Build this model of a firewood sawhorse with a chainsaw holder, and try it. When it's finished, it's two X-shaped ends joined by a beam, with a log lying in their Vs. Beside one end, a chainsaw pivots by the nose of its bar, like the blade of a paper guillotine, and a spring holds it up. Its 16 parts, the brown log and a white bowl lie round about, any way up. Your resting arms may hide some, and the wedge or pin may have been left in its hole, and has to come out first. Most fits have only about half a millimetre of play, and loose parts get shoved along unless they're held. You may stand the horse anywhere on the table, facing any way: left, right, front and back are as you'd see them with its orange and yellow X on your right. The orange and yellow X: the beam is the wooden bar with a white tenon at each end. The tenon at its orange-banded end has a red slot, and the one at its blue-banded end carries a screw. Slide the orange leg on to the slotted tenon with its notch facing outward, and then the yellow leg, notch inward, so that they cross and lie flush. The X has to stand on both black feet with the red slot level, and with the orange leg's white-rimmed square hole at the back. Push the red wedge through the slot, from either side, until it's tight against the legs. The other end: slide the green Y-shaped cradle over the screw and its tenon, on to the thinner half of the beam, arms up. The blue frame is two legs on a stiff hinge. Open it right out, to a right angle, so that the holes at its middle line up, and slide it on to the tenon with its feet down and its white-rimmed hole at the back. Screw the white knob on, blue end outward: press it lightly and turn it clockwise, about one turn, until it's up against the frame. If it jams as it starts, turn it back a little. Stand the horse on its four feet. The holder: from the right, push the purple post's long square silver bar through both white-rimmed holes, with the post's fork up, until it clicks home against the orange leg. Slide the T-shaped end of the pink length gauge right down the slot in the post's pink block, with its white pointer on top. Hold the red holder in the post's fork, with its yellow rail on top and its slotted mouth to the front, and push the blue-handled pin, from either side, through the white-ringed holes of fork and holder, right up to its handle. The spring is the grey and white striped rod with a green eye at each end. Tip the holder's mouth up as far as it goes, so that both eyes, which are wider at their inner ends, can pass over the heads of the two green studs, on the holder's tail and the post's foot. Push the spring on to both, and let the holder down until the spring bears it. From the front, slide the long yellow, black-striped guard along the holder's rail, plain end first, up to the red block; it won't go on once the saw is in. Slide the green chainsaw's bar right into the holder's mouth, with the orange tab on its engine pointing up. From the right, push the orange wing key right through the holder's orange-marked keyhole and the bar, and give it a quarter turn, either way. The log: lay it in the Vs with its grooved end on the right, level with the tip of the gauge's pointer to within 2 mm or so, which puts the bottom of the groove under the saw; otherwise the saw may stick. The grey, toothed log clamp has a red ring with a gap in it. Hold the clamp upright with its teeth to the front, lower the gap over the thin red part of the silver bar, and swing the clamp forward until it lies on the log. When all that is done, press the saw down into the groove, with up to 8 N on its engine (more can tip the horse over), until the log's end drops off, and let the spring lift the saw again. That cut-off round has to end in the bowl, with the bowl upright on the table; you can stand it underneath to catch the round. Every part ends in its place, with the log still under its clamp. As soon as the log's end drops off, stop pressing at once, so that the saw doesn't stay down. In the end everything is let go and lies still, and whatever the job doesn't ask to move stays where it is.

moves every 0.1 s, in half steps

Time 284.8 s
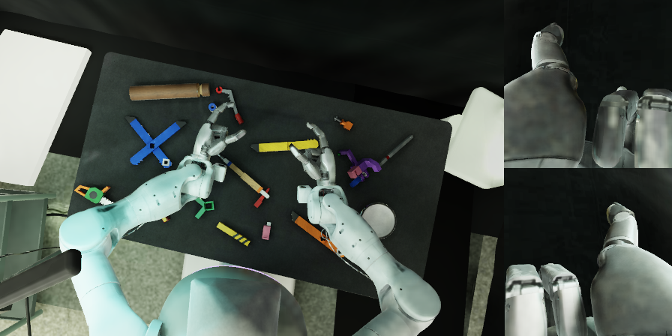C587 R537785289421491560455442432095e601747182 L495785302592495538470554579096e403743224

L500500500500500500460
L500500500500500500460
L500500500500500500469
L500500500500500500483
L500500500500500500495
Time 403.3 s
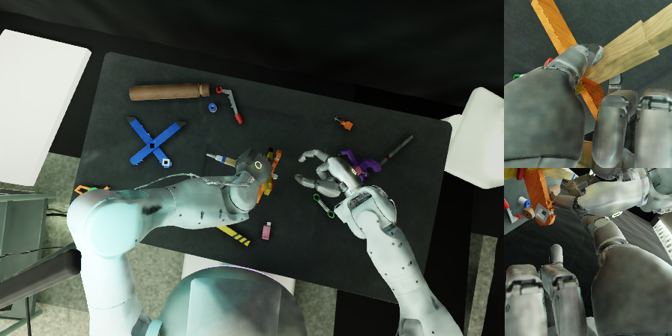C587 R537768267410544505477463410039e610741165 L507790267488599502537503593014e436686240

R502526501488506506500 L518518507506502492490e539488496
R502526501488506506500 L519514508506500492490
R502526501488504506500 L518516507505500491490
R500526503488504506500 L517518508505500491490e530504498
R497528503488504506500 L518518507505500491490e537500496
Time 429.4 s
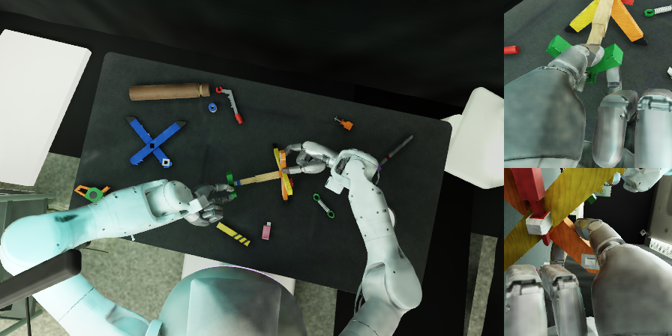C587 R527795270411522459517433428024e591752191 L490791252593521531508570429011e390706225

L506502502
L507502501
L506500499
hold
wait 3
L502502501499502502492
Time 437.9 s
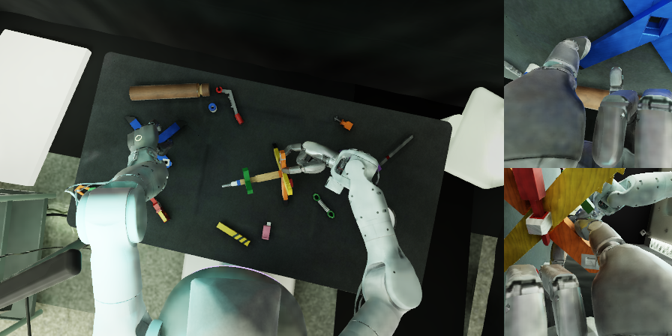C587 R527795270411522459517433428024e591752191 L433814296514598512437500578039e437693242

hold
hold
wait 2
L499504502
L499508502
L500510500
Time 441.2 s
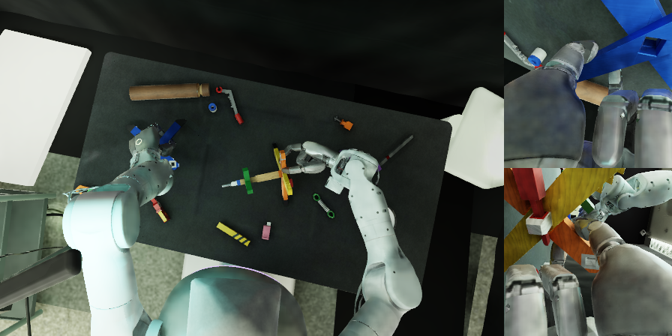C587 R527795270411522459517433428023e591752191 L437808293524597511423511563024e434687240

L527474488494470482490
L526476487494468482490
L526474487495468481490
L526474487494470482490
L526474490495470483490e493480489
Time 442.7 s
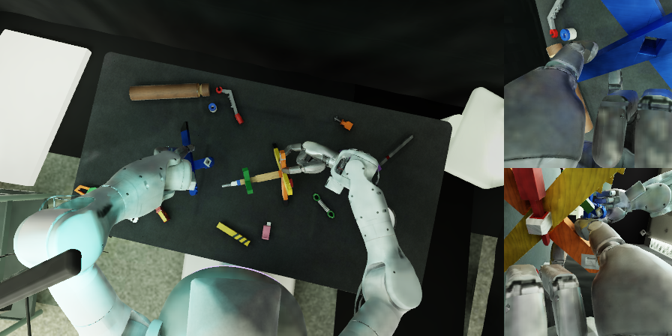C587 R527795270411522459517433428023e591752191 L457791282557579524423561483024e420675233

L517488488486480476490
L516490487483480473490e485496493
L514496488483482473490e484502495
L516502487483484473490
L517508483483486473490
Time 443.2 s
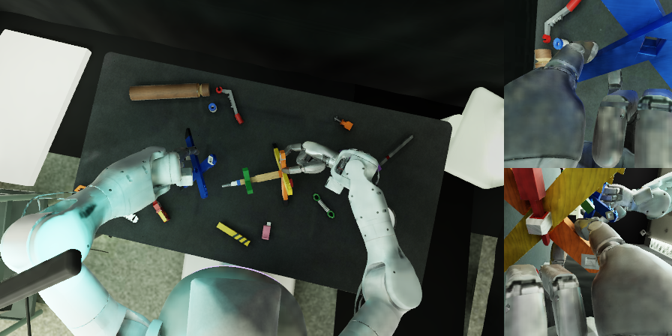C587 R527795270411522459517433428023e591752191 L462791278571566523445573460024e413677231

L514510483487488474490
L514512483489488476490
L514514483488488477490
L514516483489490478490
L515516484491492480490
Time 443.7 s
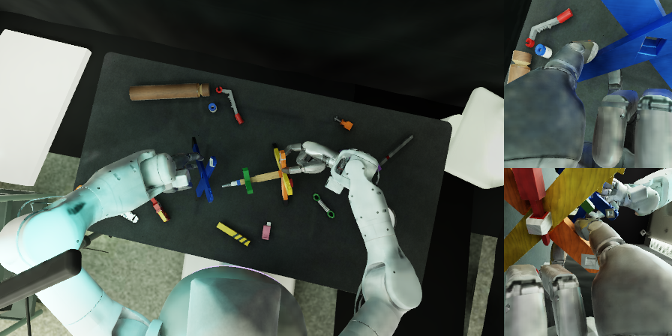C587 R527795270411522459517433428023e591752191 L466794273582552524466578447024e406684231

L514516486489492481490e493520505
L513516484489492481490e495520503
L513518484492492481490
L513516484494494482490
L508510491496496492490
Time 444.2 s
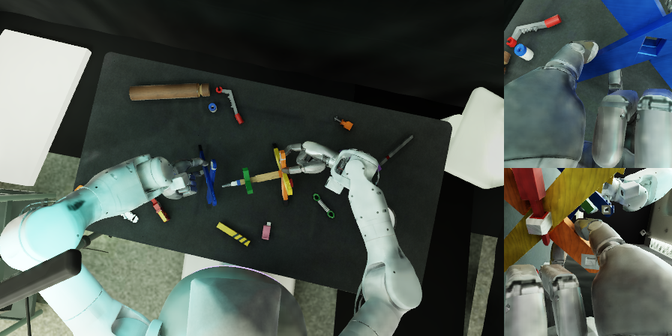C587 R527795270411522459517433428023e591752191 L469798270588540526482578440024e403690232

L506508492496496492490
L509510489494496488490
L508512491494496488490
L509510492496496489490
L508510491496496489490
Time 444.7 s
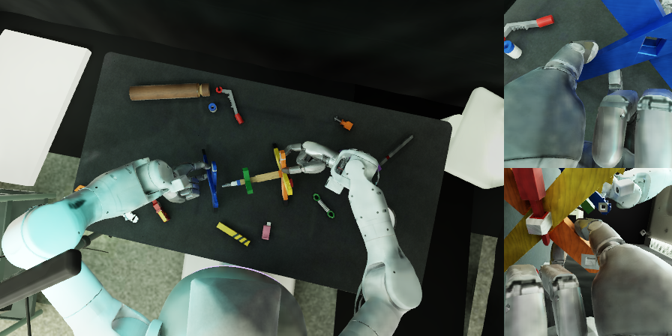C587 R527795270411522459517433428023e591752191 L471801267590532528493576436024e402695232

L506508492495496491490
L506506492496496492490
L507506495498496493490
L505506494498496493490
L505506494498498493490
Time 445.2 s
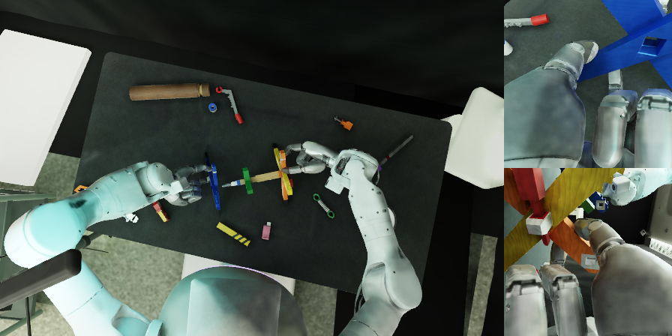C587 R527795270411522459517433428023e591752191 L472803265591527530500575433024e401698232

L504506495497498495490e506506505
L505504497497498495490
L505504497498498493490
L503502497
L503502497
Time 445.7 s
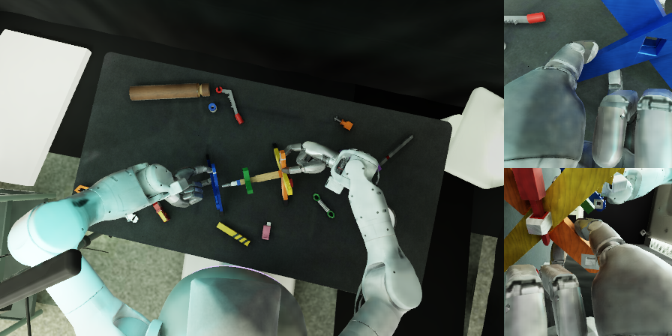C587 R527795270411522459517433428023e591752191 L473805264592524531504573432024e401700233

L505502497498498496490
L505504497498498493490
L504504495498498493490
L504504495
L504504495498498496490
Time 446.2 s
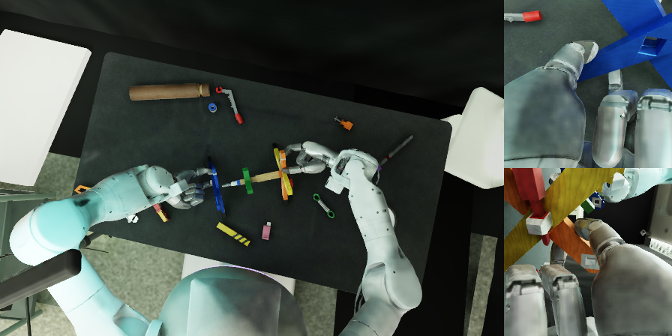C587 R527795270411522459517433428023e591752191 L474806263592520533509572431024e401702233

L505504497497498495490
L504502498
hold
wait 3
L503500500
L506498502
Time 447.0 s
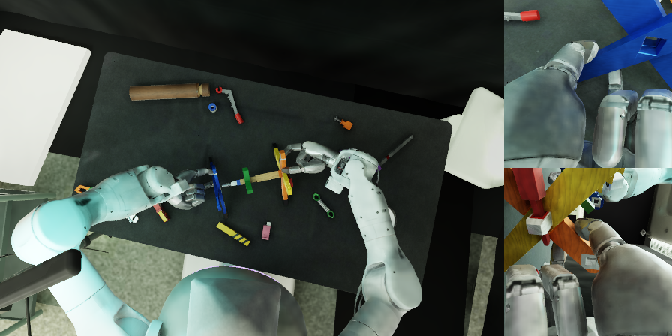C587 R527795270411522459517433428023e591752191 L475806263593519533510571430024e401703233

L507498503
L505500504
L503502503
L504502501
L507500501
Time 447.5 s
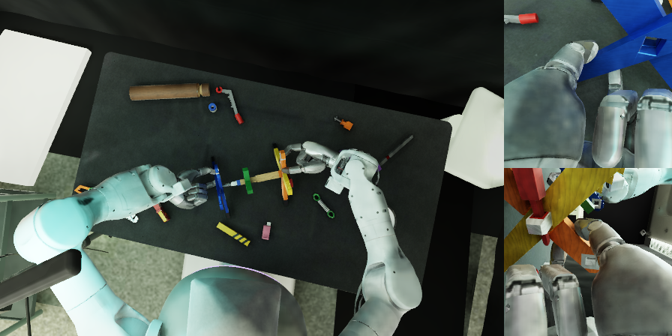C587 R527795270411522459517433428023e591752191 L477806263593519533510571430024e402704234

L509500502
L506502502
L506502502
L506502502
L506502502
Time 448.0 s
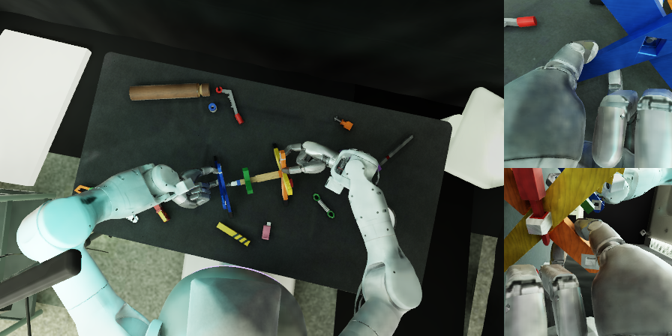C587 R527795270411522459517433428023e591752191 L479806264593519533511571430024e403704234

L507500501
L507500501
L506502502
L506502502
L507500503
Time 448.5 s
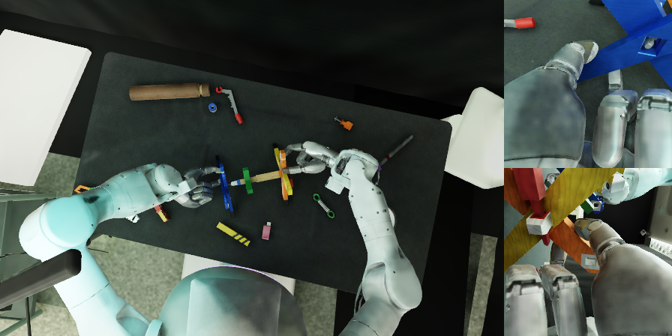C587 R527795270411522459516433428023e591752191 L480807264592519533510571430024e404704235

L500500500
L500500500
hold
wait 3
L499500502500500503490
L497500503499498504490
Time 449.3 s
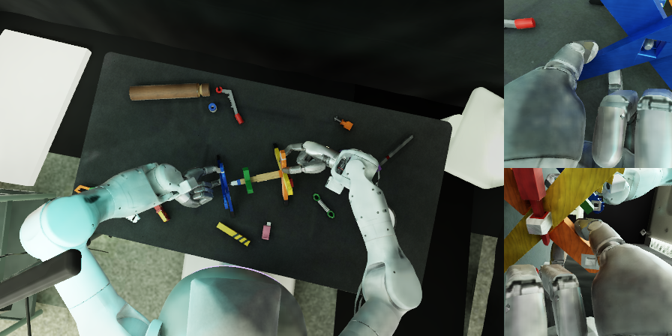C587 R527796271411522459516433428023e591752191 L480807264592520533510571430024e405704235

L500500503
L504500501
L509500502
L500500500
L500500500
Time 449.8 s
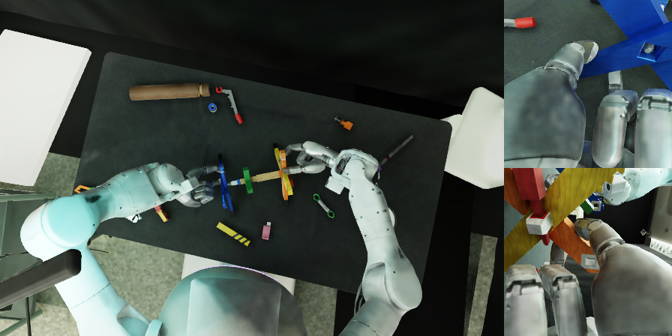C587 R527796270411522459516433428023e591752191 L481807265592521534510571430024e405704235

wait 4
L498500499
L496500499
L494500501499496504490
L493502502498494509490
L496502502498496506490
hold
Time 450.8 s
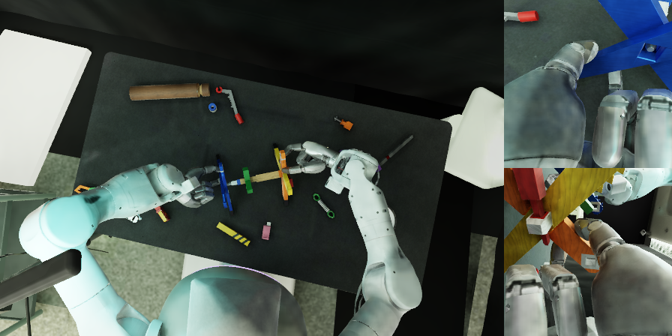C587 R527796270411522459516433428023e591752191 L480807265590525536509570429024e405703235

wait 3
L499500502
L503500503
L506500502
L507500501
L507500501
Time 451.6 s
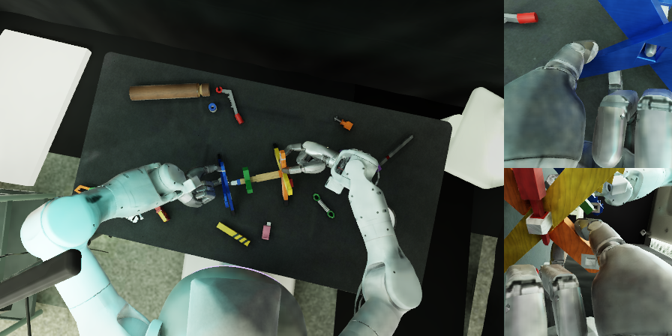C587 R527796270411522459516433428023e591752191 L481807265590525536509570429024e406703236

L507502501
L507502501
L507500501
L506500502
hold
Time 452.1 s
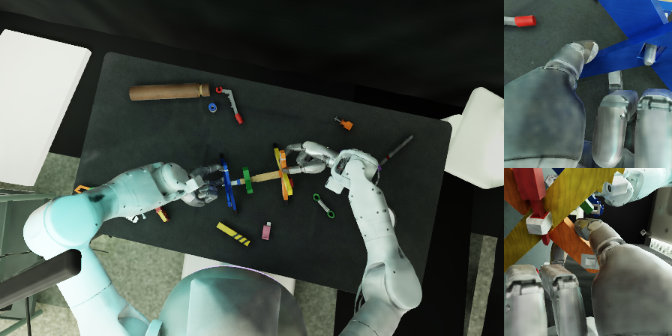C587 R527796270411522459516433428023e591752191 L483807266590525536509570429024e407703236

hold
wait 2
L500500500500500503490
hold
L503500500
L504502501
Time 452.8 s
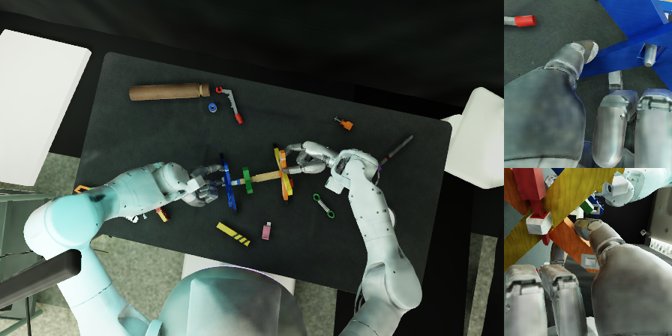C587 R527796270411522459516433428023e591752191 L483807266590526536508570429024e407703237

L507500501
L507500501
L507500501
L507500503
L507500503
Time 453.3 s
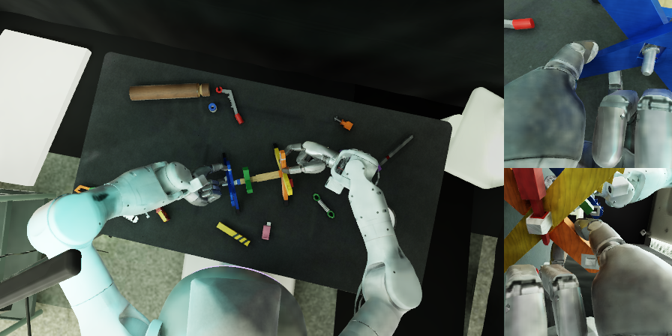C587 R527796270411522459516433428023e591752191 L485807266590526536508570429024e408704237

L507500501
L507502501
L507502501
L507500501
L507500501
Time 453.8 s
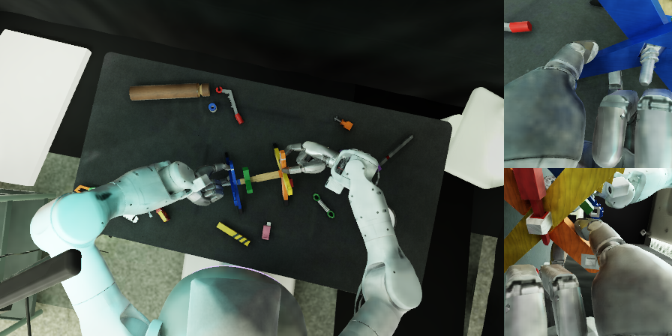C587 R527796270411522459516433428023e591752191 L487807266590526536508570429024e410704238

L506500502
hold
L500500500
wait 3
L500500500500500500520
L500500500500500500520
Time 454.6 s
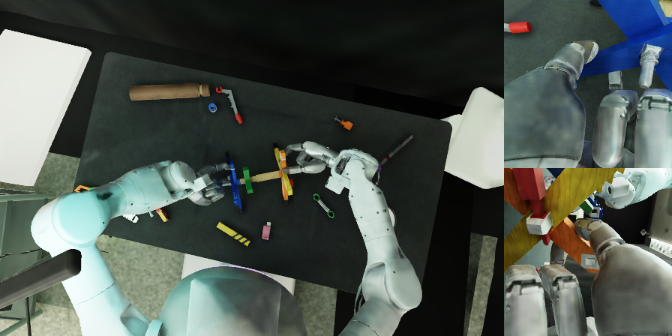C587 R527796270411522459516433428023e591752191 L488808267589526536508570429029e410704238

L500500500500500500513
hold
hold
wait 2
L489498501
L478498502
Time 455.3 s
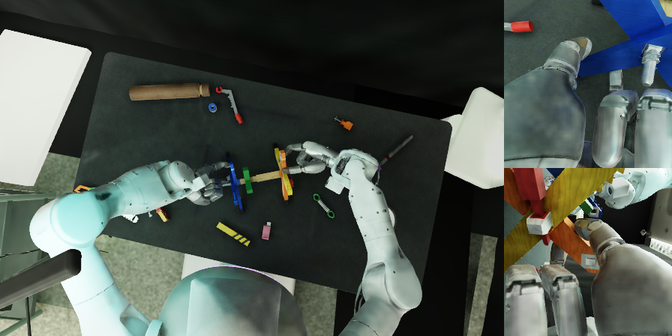C587 R527796270411522459516433428023e591752191 L486807267589526536508570429036e409704238

L473498504
L475496506502502501500
L480492512512512504500
L485490516518522507500
L492488517519526508500
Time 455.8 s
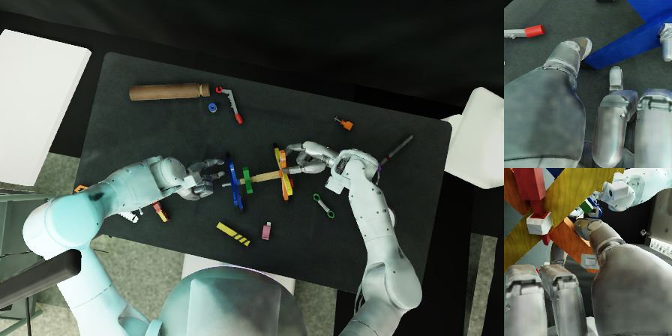C587 R527796270411522459516433428023e591752191 L481806270592527528498577436036e408701237

L496488517524526509500
L496488517524526509500
L496488517522526510500
L498488519522526510500
L498488519522528508500
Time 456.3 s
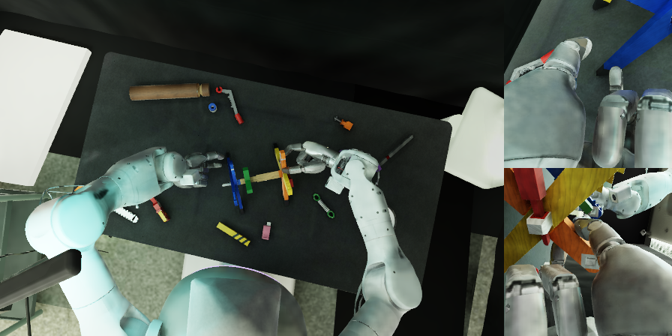C587 R527796270411522459516433428023e591752191 L480802275595531510476587458036e413696238

L498490519522528508500
L498490519522526510500
L496488517522526510500
L496488517522528508500
L498492519522528508500
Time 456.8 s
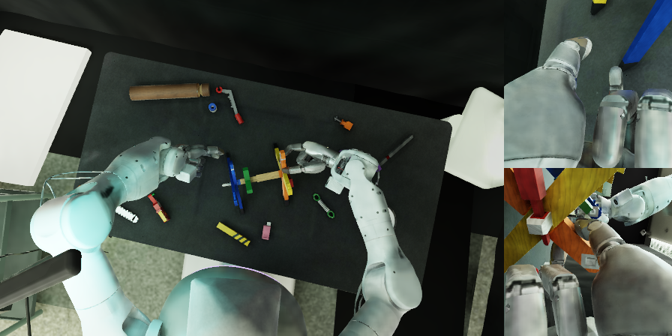C587 R527796270411522459516433428023e591752191 L478800280592538493461591485036e418692239

L498492519522528510500e532484505
L498492519521528509500e533482503
L498492519521528509500
L496494517520528511500
L498494519520528511500
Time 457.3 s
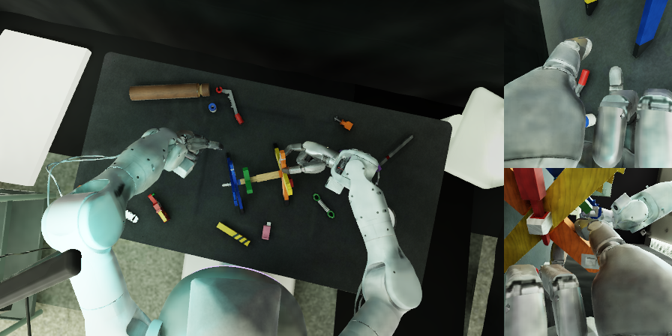C587 R527796270411522459516433428023e591752191 L477798285584550478453587515036e425689240

L499496517520528511500
L499496517518530509500
L496496517518530509500
L496498517520530511500
L498500519518530512500
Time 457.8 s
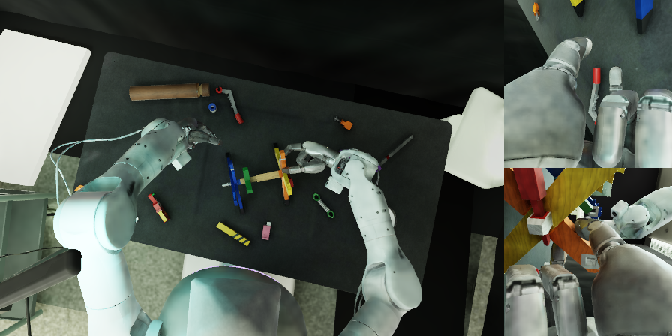C587 R527796270411522459516433428023e591752191 L476797290570563466453576544036e432688240

L498500519517530511500
L499500517517530511500
L497502516517530511500
L496502517517530511500
L496504517516530513500
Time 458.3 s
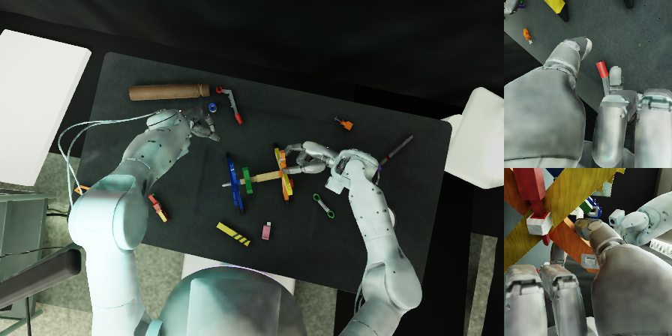C587 R527796270411522459516433428023e591752191 L475797296551576460462562568036e438688241

L499504517514530514500
L499504517514530514500
L496506517516530513500
L496508517514530514500e509512502
L498508519514530514500e507514503
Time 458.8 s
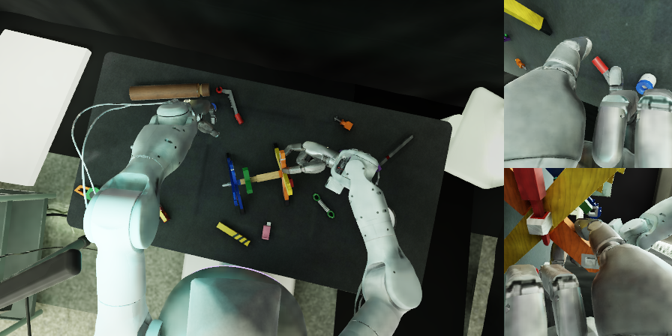C587 R527796270411522459516433428023e591752191 L475798301528587460477547585036e443691241

L498508519514528514500
L496510517513528516500
L496510517513530516500
L498510519513530516500
L498512519513528518500e505518504
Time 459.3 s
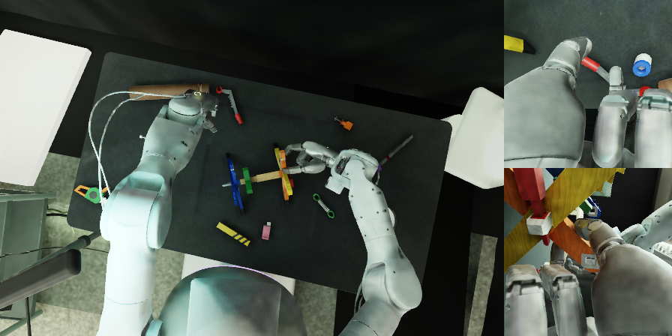C587 R527796270411522459516433428023e591752191 L474801306504594467497533594036e449694241

L498514519513528518500e500518503
L497514520512528517500
L499514517513528518500
L497514516513528518500
L498510509507516511500e495514503
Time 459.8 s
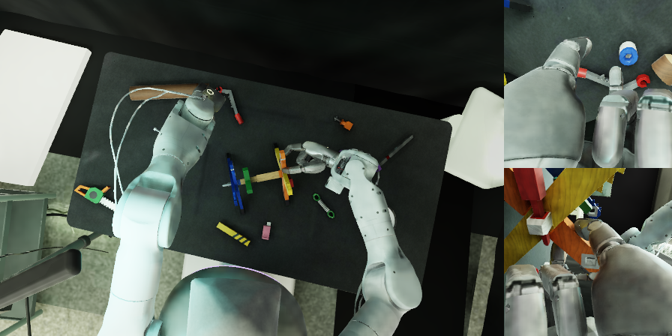C587 R527796270411522459516433428023e591752191 L473804311481596481516522596036e453699241

L501510508505514509500e489514504
L496510515507518513500
L500510510506516512500
L498510509507516511500
L498510509508516512500e496512502
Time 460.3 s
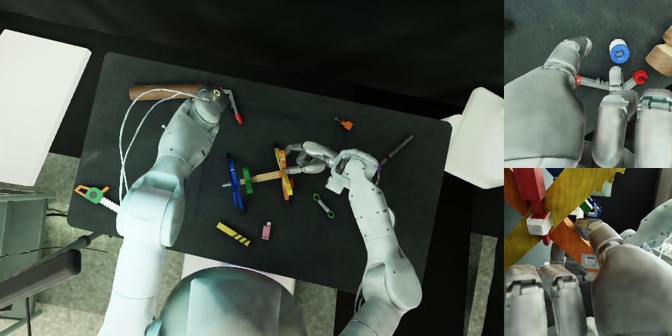C587 R527796270411522459516433428023e591752191 L473807314468594491529519594036e454702241

L500510510507514511500e490514502
L498508509504512508500
L498508506504512508500
L499506507505512507500
L499506507505510507500
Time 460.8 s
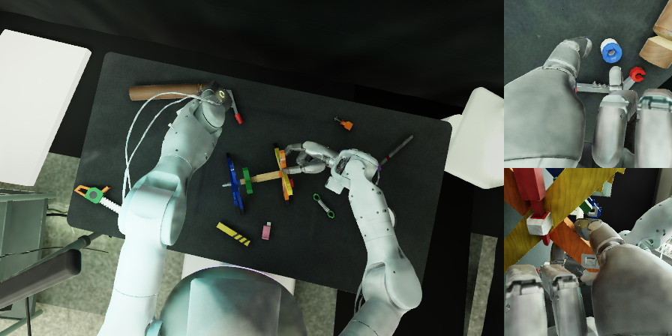C587 R527796270411522459516433428023e591752191 L472808317460592500538517591036e453705242

L498506506505508507500e488510503
L499506504505508507500e483510505
L496506505503506505500
L497504503502504504500
L499502504502506504500
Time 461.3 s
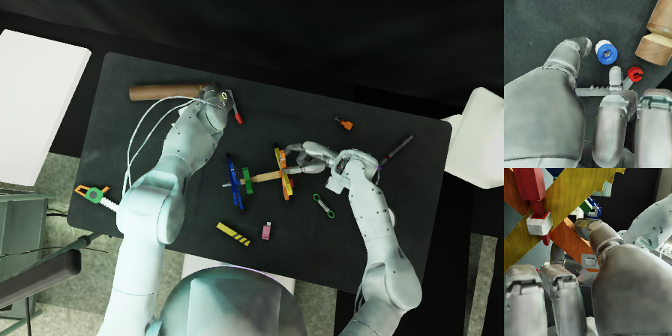C587 R527796270411522459516433428023e591752191 L472809318456590505543516589036e452707242

L501504506503508505500
L499506504503508505500e490510502
L499506504502510507500e488512503
L498506506503508505500
L499506504503508505500
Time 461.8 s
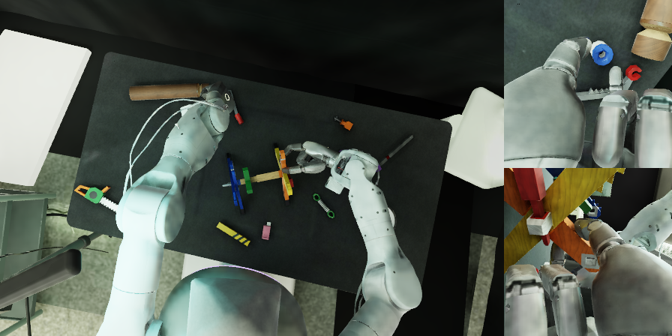C587 R527796270411522459516433428023e591752191 L472811320452587512549515586037e452709242

L499504504503508505500
hold
hold
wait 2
L499506502500496500500
L499512502500492500500
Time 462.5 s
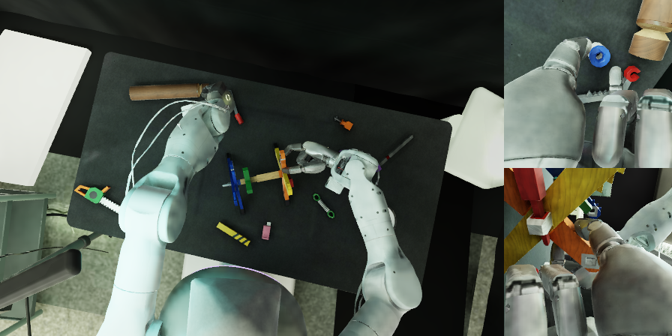C587 R527796270411522459516433428023e591752191 L472812320451586514550515585037e452711242

L499514502500490500500
L499510502500492500500
L498510499500496500494
L500508500500498500494e486514502
L501508498e483514502
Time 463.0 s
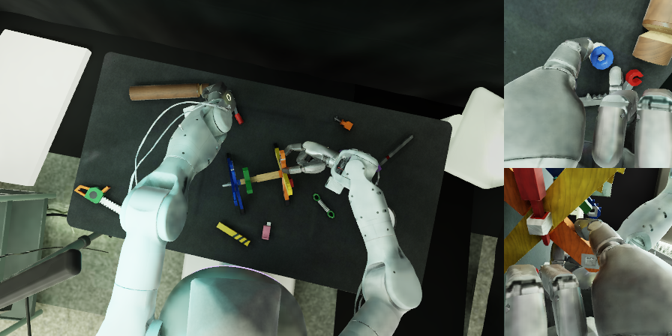C587 R527796270411522459516433428023e591752191 L472814320450586511546515588034e452715242

L497508500
L497508500
L498508499
L501508498
L500508500
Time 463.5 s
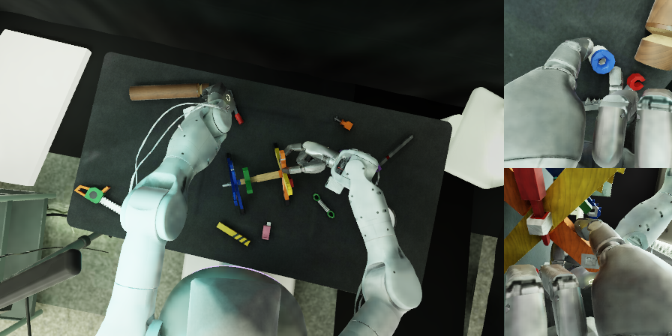C587 R527796270411522459516433428023e591752191 L471817320450586511545515588034e451718242

L500508500
L500508500
L500506500e489512501
L501506498e487512500
L497506500
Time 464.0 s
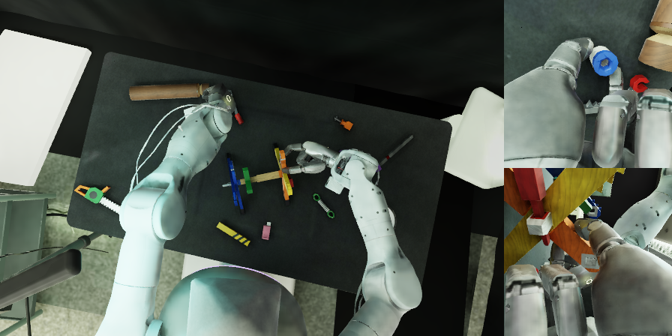C587 R527796270411522459516433428023e591752191 L471819320450586511545515588034e450720241

L499502502500500500468
L500500500500500500468
L500500497500500500483
L498500499500500500483
L499500502500500500483
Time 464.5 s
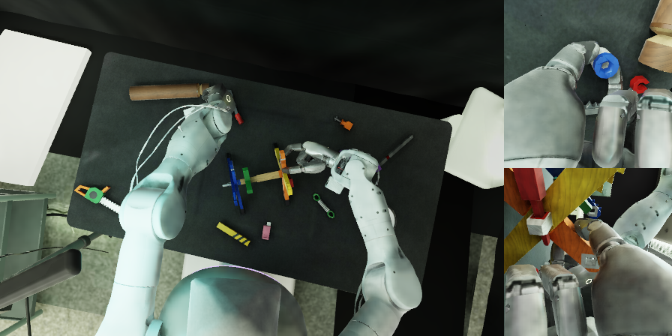C587 R527796270411522459516433428023e591752191 L471819320450586511545515588021e449720242

hold
hold
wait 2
L499470489496494499490
L496440476490486497490
L492452481491482495490
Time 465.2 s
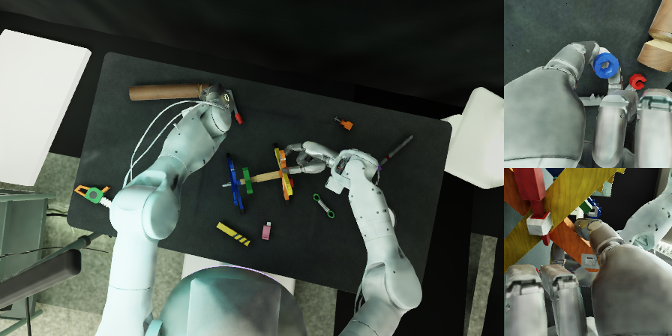C587 R527796270411522459516433428023e591752191 L471812317451587504539519590021e447712243

L493484479491482495490
L494494475490484497490
L494494475490484497490
L493494477488482496490
L492494475488482496490
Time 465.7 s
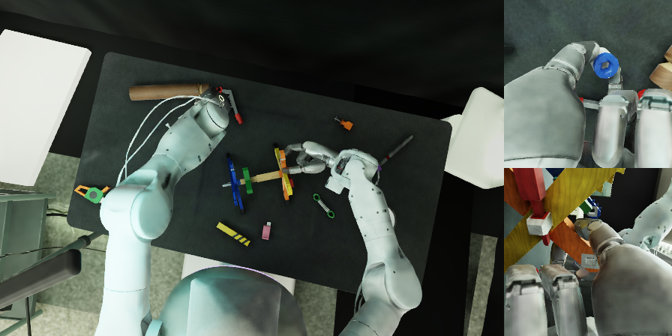C587 R527796270411522459516433428023e591752191 L469810310455588486525527593021e443708243

L493494474490482497490
L494494475490482497490
L493496477489484494490
L493496477489484494490e476498501
L493494474490482497490
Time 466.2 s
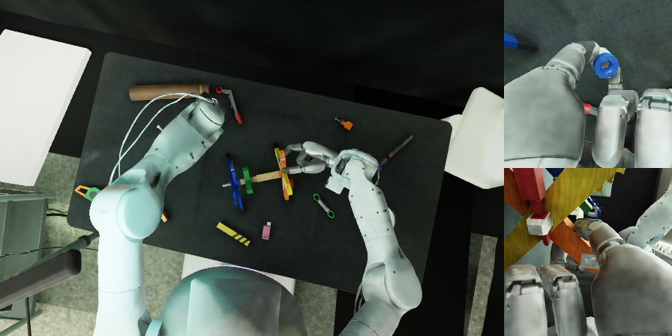C587 R527796270411522459516433428023e591752191 L468809303462588470512536592021e438707243

L493496474490482497490
L493494477488482496490
L494494475488482496490
L494494475490484497490
L492496475490484497490
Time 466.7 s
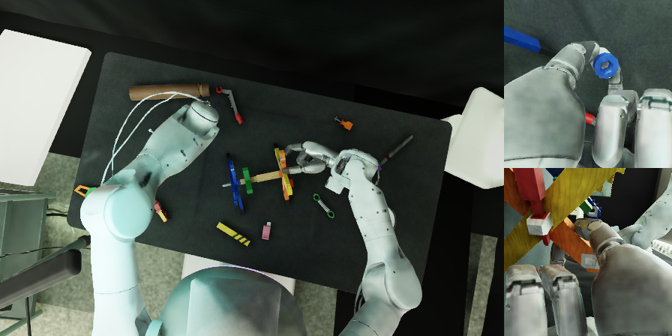C587 R527796270411522459516433428023e591752191 L466808295471585456498546589021e434705243

L492496475488482496490
L494494475488482496490
L494494475490484497490
L493494474490484497490
L493494474488482496490
